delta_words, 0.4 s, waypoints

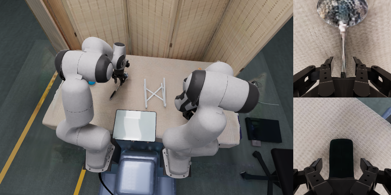R 338 1065 407, 24 92 -31, -80 0 -60, 77. L -203 1058 673, -13 95 -27, 90 0 -43, 38. Camera 1103, 1 89 46, 100 -2 0

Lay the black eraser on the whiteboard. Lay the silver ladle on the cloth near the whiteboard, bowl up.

R down 16 away 1 tipaway 0 open 1 L down 19 ccw 1 open 1
